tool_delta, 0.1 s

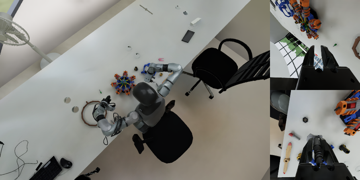R 112 1132 459, -12 97 -22, -90 -1 44, 17. L -224 1084 283, 18 65 74, -62 66 -43, 17. Camera 1235, -1 95 30, 100 1 0

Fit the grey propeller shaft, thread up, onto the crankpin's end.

R522523471498501510483 L500500500500500500501
